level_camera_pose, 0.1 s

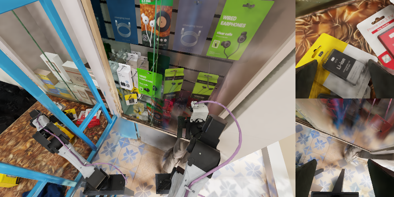R 177 563 274, -3 56 83, 100 1 2, 87. L -627 834 514, 38 47 80, 85 16 -50, 87. Camera 866, -2 78 62, 100 3 0
R544641318497556583600501502087 L343708378538547580585516450087

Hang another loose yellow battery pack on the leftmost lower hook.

L343709378538548579585514450087
